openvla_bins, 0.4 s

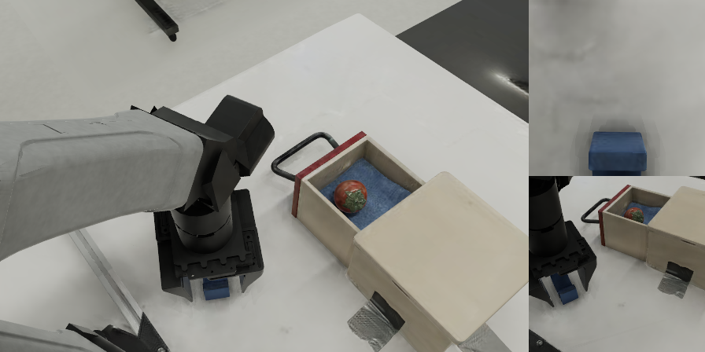R -56 134 598, -3 45 89, 98 -15 11, 58. Camera 585, 0 -59 -81

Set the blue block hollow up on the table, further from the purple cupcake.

128 128 128 128 128 129 57
